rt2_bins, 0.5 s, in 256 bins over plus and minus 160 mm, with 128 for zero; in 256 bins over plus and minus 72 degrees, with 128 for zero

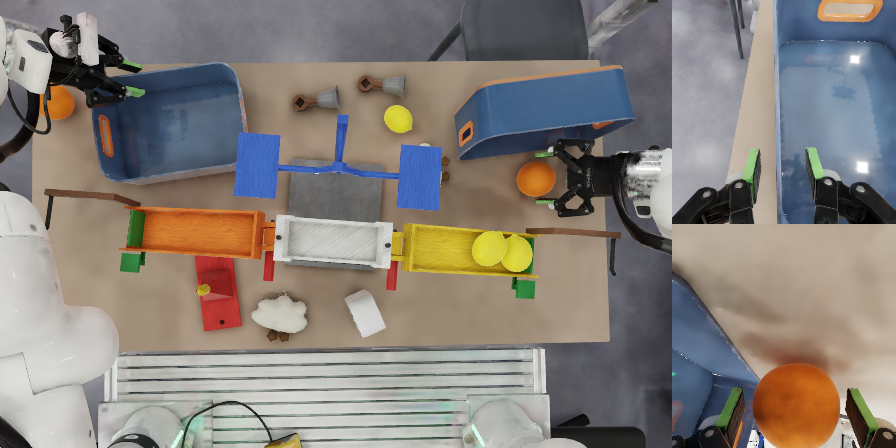R 580 -432 31, 9 67 -74, -98 -8 -20, 83. L 770 360 81, 4 -63 -77, -99 -14 7, 40. Camera 460 -8 931, 3 -2 -100, -1 -100 2

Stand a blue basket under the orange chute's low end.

0 128 134 128 128 128 128 134 128 128 128 128 128 128 255
